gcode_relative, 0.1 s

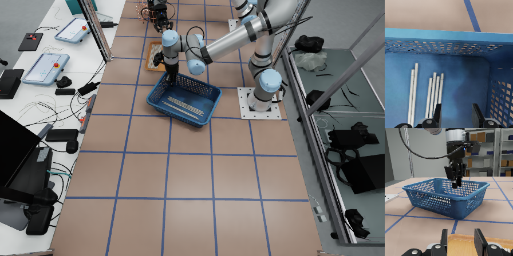R 612 -81 158, -21 97 -14, 98 21 -5, 35. L 542 323 124, 0 0 -100, -38 -93 0, 39. Camera 459 1128 1024, -3 -48 -87, -100 0 4

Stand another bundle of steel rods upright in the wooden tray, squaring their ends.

T1 G91 G1 X0.0 Y0.0 Z0.0 A0.0 B0.0 C0.0 S35.7
T2 G91 G1 X-2.5 Y5.4 Z-12.9 A0.1 B0.0 C0.3 S38.2
